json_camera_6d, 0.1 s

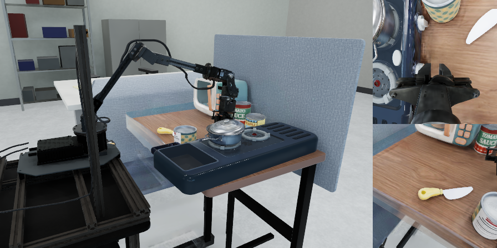R 108 14 879, -14 99 -2, -57 -6 82, 18. Camera 331, 0 -95 -32
{"arm": {"position": [0.108, 0.014, 0.879], "rotation": [-0.807, -0.126, -0.576, -0.573, -0.062, 0.817], "gripper": 0.018}}

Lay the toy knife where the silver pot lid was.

{"arm": {"position": [0.105, -0.026, 0.870], "rotation": [-0.811, -0.109, -0.575, -0.570, -0.074, 0.818], "gripper": 0.016}}
